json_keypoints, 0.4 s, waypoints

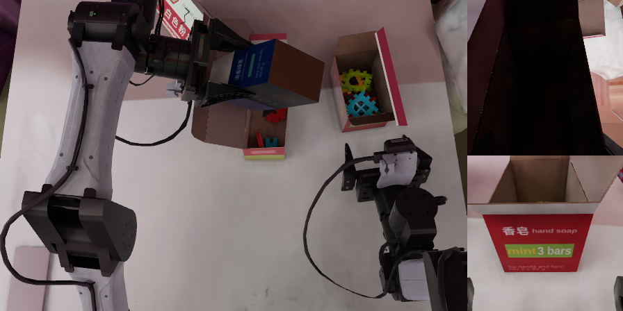R 391 -180 55, 93 15 -33, 16 -99 0, 98. L 448 37 251, -5 -95 -32, 99 -8 8, 65. Camera 160 -14 873, 25 10 -96, 4 -99 -10
{"right": {"points": [279.2, -198.4, 94.5, 381.6, -122.0, 55.0, 400.7, -238.7, 55.6]}, "left": {"points": [453.2, 150.8, 289.7, 490.0, 34.0, 255.0, 405.5, 40.4, 247.9]}}

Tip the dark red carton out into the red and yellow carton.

{"right": {"points": [279.3, -198.5, 94.6, 381.7, -122.1, 54.9, 400.8, -238.7, 55.6]}, "left": {"points": [451.4, 155.6, 283.0, 482.4, 35.2, 260.1, 402.9, 41.3, 259.2]}}
